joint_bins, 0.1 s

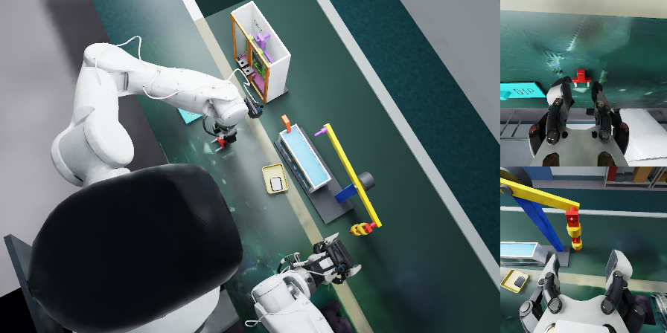R joints 25 -57 -66 -132 72 40 -80, 423 -177 212, 94 8 -34, 8 -100 0, 90. L joints -118 32 136 -108 24 40 -80, 286 305 51, -9 -1 -100, 6 -100 0, 35. Camera 187 -75 1213, 10 21 -97, 90 -45 0

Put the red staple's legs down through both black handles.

128 128 128 128 128 128 128 190 128 128 128 128 128 128 128 76
